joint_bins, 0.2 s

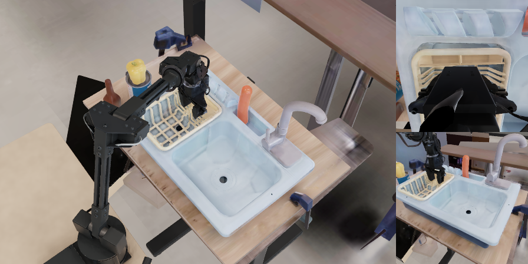R joints 20 18 -3 0 72 21, 347 128 52, 1 1 -100, -1 -100 -1, 35. Camera -91 -423 943, 37 44 -82, 77 -64 0

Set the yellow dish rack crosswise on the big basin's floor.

129 129 130 128 125 129 164
